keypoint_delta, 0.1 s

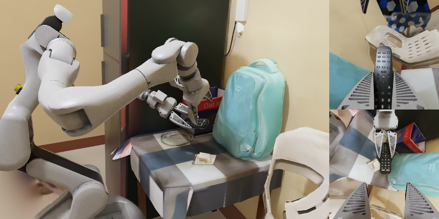R 149 348 937, 32 75 57, 55 -64 53, 104. L 129 458 1089, 83 38 -41, -56 64 -53, 51. Camera 678, 0 34 94, 100 0 0

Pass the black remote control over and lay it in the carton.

R500500500497503498502497502 L508484516530468529483521489
